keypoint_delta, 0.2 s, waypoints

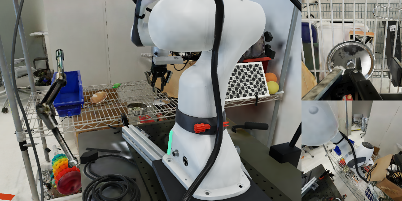R 34 381 1107, -4 100 -3, -94 -5 -34, 42. Camera 467, 0 37 93, 100 1 0

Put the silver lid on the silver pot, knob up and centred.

R506512520509498507502502501
